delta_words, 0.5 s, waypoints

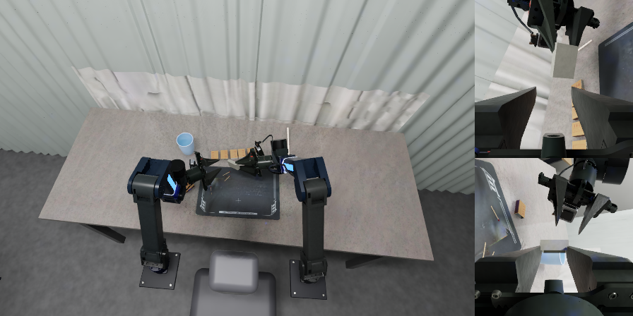R 2 976 498, -96 27 4, -25 -94 23, 32. L -83 967 494, 83 21 51, 13 83 -55, 42. Camera 1161, 0 88 48, 100 0 0

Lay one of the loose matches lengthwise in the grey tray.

R right 29 down 54 away 2 tipaway 33 ccw 14 tipright 7 close 10 L down 58 away 14 tipnear 26 ccw 17 tipleft 13 open 1
